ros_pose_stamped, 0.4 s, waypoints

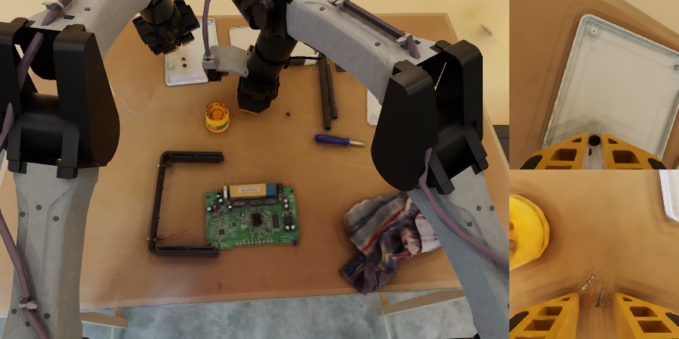R 465 32 13, 5 27 -96, 99 -13 1, 24. L 590 168 33, 40 -6 -91, 38 -90 23, 7. Camera 43 53 562, 44 -4 -90, -5 -100 2
right_pose: {position: {x: 0.4648, y: 0.0323, z: 0.0131}, orientation: {x: -0.744, y: -0.653, z: -0.110, w: 0.088}}
right_gripper: {position: 0.0242}
left_pose: {position: {x: 0.5902, y: 0.1676, z: 0.0335}, orientation: {x: 0.955, y: 0.214, z: 0.192, w: 0.077}}
left_gripper: {position: 0.0067}

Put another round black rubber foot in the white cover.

right_pose: {position: {x: 0.4642, y: 0.0284, z: 0.0116}, orientation: {x: -0.745, y: -0.653, z: -0.109, w: 0.088}}
right_gripper: {position: 0.0249}
left_pose: {position: {x: 0.5903, y: 0.1676, z: 0.0347}, orientation: {x: 0.955, y: 0.214, z: 0.192, w: 0.077}}
left_gripper: {position: 0.0233}
